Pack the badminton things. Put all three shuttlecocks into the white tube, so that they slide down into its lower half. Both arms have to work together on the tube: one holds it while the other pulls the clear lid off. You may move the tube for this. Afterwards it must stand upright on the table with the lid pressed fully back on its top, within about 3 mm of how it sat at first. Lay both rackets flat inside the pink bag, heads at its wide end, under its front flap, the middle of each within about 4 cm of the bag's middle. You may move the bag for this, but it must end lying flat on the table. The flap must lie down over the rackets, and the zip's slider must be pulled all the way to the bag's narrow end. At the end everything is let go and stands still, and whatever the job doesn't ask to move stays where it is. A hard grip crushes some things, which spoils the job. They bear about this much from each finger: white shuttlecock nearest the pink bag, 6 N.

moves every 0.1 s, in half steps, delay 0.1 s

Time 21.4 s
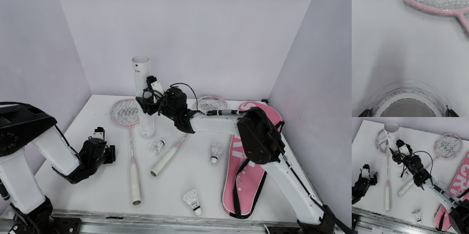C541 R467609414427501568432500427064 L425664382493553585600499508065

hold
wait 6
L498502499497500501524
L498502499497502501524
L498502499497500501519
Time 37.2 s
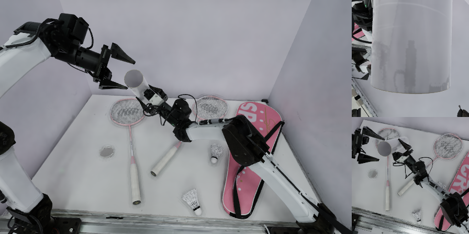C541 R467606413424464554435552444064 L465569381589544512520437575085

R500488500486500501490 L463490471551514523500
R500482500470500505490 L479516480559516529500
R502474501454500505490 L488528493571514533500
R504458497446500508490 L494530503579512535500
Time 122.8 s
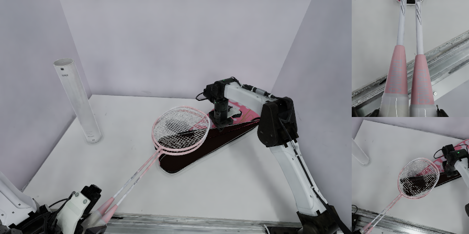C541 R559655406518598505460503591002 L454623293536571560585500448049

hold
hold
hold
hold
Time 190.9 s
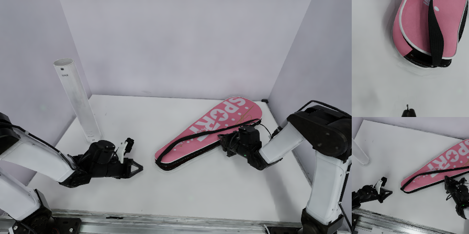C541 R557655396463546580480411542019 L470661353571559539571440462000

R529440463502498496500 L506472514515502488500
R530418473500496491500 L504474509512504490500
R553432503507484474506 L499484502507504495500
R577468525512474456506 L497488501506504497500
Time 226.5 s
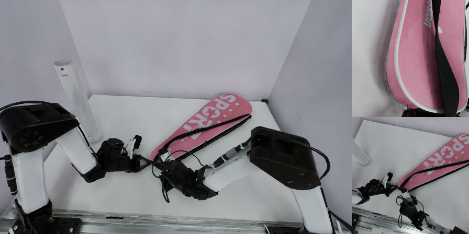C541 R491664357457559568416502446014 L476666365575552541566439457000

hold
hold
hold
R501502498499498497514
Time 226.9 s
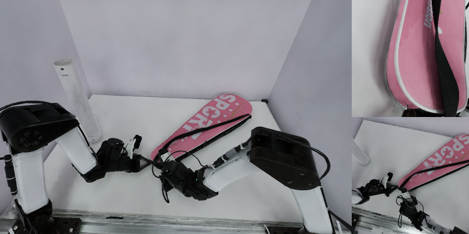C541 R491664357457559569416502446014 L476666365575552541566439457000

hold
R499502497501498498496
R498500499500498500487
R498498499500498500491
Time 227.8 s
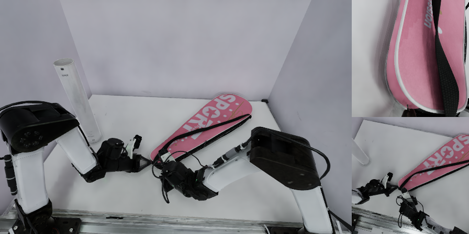C541 R492664357458560568416502446019 L476666365575552541566439457000

R498498499500498500510
hold
hold
hold
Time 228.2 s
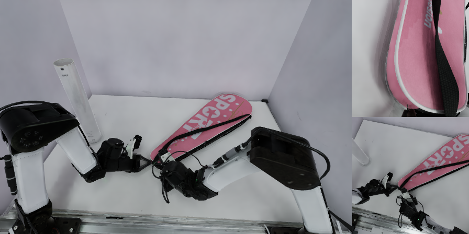C541 R492664357458560568416503446029 L476666365575552541566439457000

R511484483
R523468469
R555450491491498495505
R576428520484498492505
R590416557476498490508
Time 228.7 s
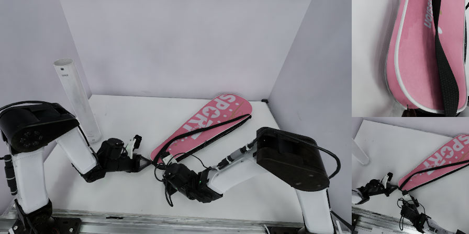C541 R495663353458562566418504444032 L476666365575552541566439457000

R604426578473498483505
R614460581469494477505
R606482570468490474500
R594492566468488479500
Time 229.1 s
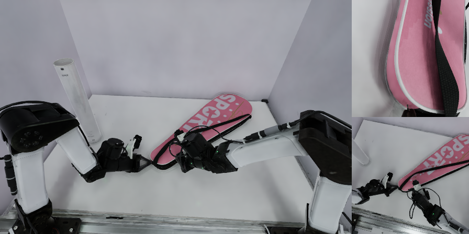C541 R512651369464572559416502445039 L476666365575552541566439457000

R590494566472490481500
R586492568473490483500
R585492570474490484500
R584498572473490486500
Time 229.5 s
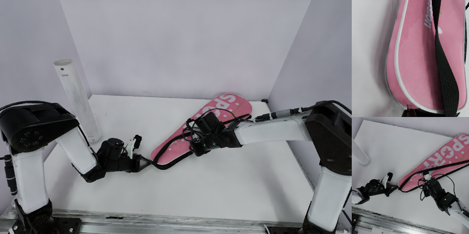C541 R524650380469581550417503445039 L476666365575552541566439457000

R590512570471492482500
R564522538476492485500
R536520508481492490500
R513516484487492495500
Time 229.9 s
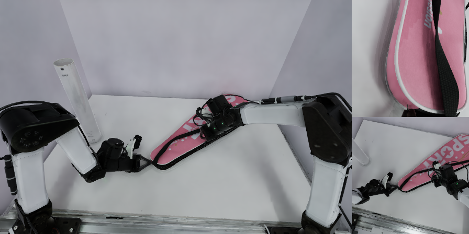C541 R537650394476587543417504445039 L476666365575552541566439457000

R498508483489492499500
R498504492493496501500
R497502494
hold
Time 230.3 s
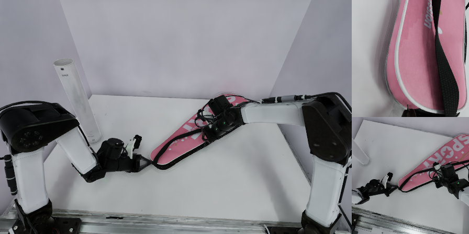C541 R537651392475589539418502442039 L476666365575552541566439457000

hold
hold
hold
hold
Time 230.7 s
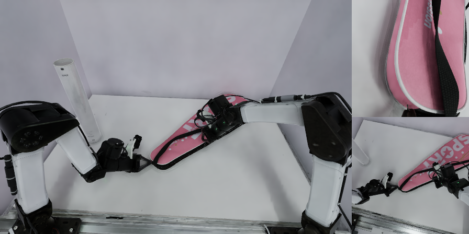C541 R537651391475589538419501442039 L476666365575552541566439457000

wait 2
R503516504490500493493
R505536503479500484493
R508544502477500483491
R514550491481500485500
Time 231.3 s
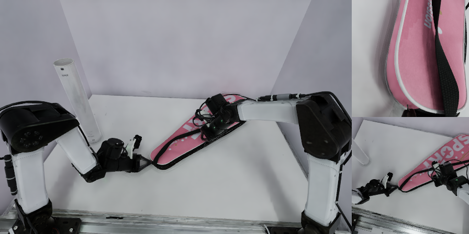C541 R536653393476591535419501442032 L476666365575552541566439457000

R520544483488500489494
R513532489494500494500
R512522495
R512520495
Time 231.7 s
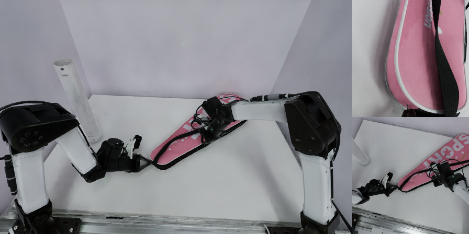C541 R536658392480594529419501441026 L476666365575552541566439457000

R511516497
R509514496
R509514496
R509514496
R509514496
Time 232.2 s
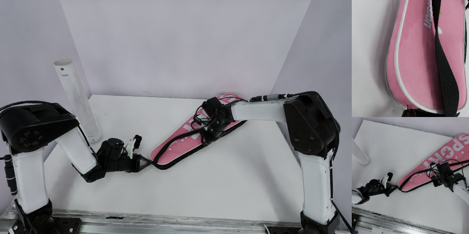C541 R536658392481594528419501441026 L476666365575552541566439457000

R507512495
R504506497
hold
hold
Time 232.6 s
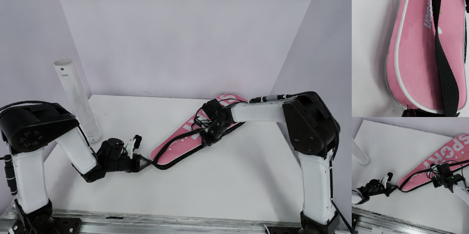C541 R537660391481594527419501441026 L476666365575552541566439457000

R501500503501500498494
R501500503501500498494
R500500500501500498488
R500500500500500500488
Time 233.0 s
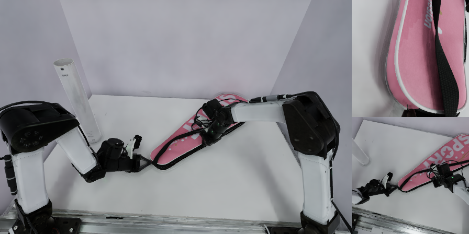C541 R537660391481594528419501441020 L476666365575552541566439457000

R500500500500500500490
R500500500500500500490
R498500499500500500494
R500500500500500500494
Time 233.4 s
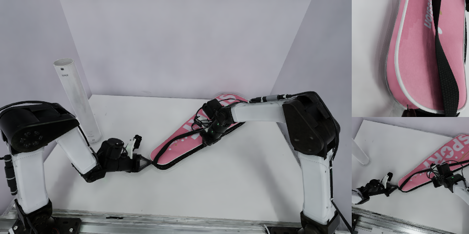C541 R537660391481594528419501441017 L476666365575552541566439457000

R500500500500500500494
R502500501500502500504
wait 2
R493500496
R487500491
R481500485
R477500483
R470500480
R469500477
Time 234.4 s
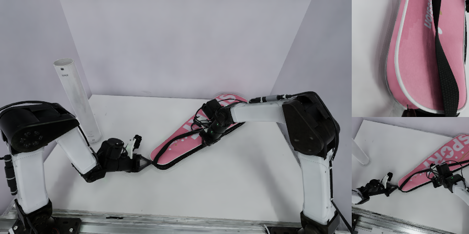C541 R536660390481594527419501441017 L476666365575552541566439457000

R469500477
R471500478
R471500478
R471500478
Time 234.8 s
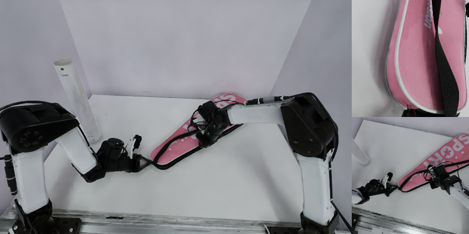C541 R532660388481594527419500441017 L476666365575552541566439457000

R477500483
R486500488
R492500494
R496500495
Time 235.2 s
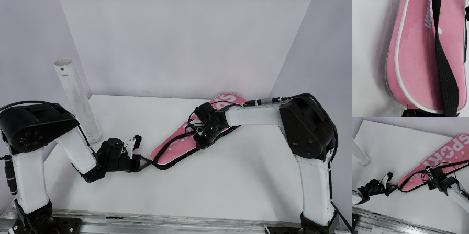C541 R529660386480594527419500441017 L476666365575552541566439457000

R496500495
R496500495
R496500495
hold
hold
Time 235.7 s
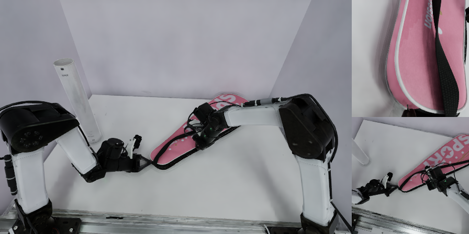C541 R528660385480594527419500441017 L476666365575552541566439457000

R505500503
R505500503
R505500503
R505500503
R494500494
R482500486
R473500479
R466500475
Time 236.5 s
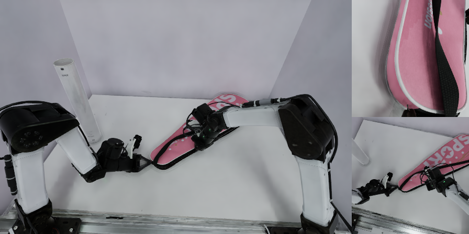C541 R526660383481594528418500442017 L476666365575552541566439457000

R458500469
R451500465
R444500461
R440498459
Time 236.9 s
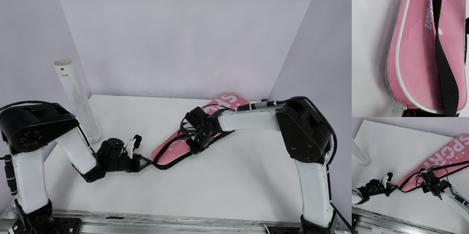C541 R520660378481594528418501443017 L476666365575552541566439457000

R440498459
R440498459
R440498459
R441498457
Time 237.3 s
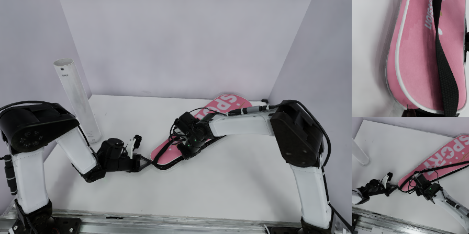C541 R511660372481594528418501443017 L476666365575552541566439457000

R441498457
R441498457
R443498458
R445498459
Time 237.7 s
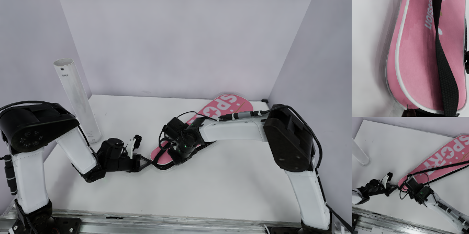C541 R503660366481594528418501443017 L476666365575552541566439457000

R454498467
R463498471
R469498477
R471498478
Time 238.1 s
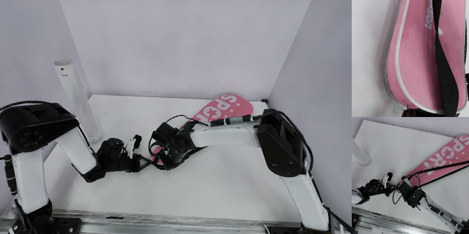C541 R496660361481594529418501443017 L476666365575552541566439457000

R471498478
R463498471
R464498474500492500500
R467498476499490502500
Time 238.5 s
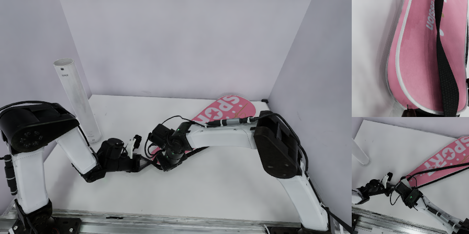C541 R495660361485594530416504447017 L476666365575552541567439457000

R467498476498488504500
R467498476497486505500
R467498478497486505500
R467498478497486505500
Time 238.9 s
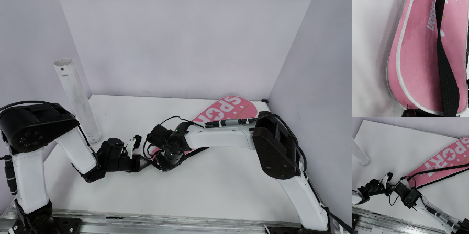C541 R495660361486594530415504447017 L476666365575552541567439457000

R468498479497486505500
R470498480497486505500
R470498480498486508500
R470498480498486508500
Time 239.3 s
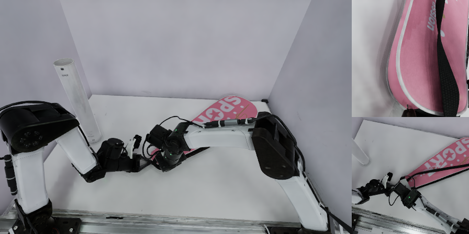C541 R495660361487594530415506447017 L476666365574552541567439457000

R470498480498486508500
R470498480496488507500
R473498483498488508500
R473498483498488508500
R473498483496488507500
R473498483496488507500
R473498483496488507500
R473498483496488507500
R473498483498488508500
R474498481496490507500
R474498481496490507500
R473498483495490509500
R480498487495490509500
R486498493495490509500
R491498495495490509514
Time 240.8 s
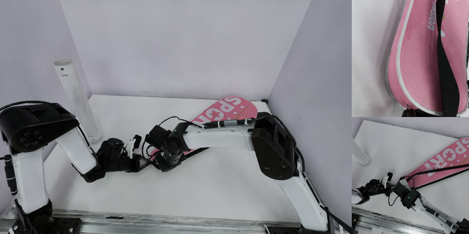C541 R495660360488594531416507446017 L476666365574552541567439457000

R497498501495490509505
R497494501495492509500
R504488505493500510494
R496486498492502511500
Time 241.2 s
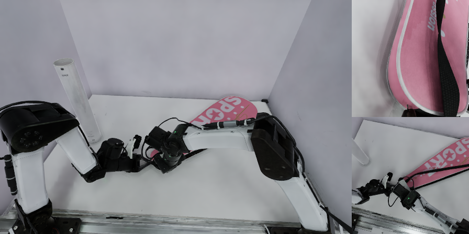C541 R494661360487594532420510440023 L476666365574552541567439457000

R491486495491504513500
R486486493491506513500
R481486490491506513500
R482486491491506513500
R482486491491506513500
R482486491491506513500
R482484491491506513500
R482486491491506513500
R482486491491506513500
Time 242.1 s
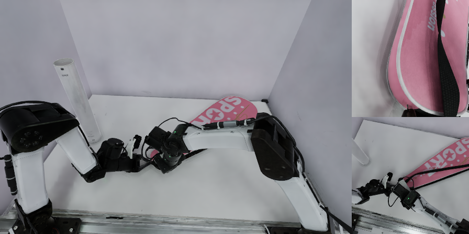C541 R494661360488594532420510440023 L476666365574552541567439457000

R482486491491504513500
R484486492492502511500
R483488493494500511500
R486488497495500509500
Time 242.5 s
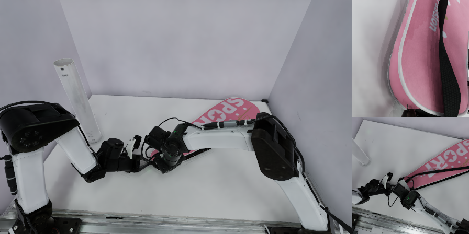C541 R494660359487594530419507442023 L476666365574553541567439457000

R487488500498498508500
R490488502501498507500
R493490505 L502496501
R494490508 L502496501
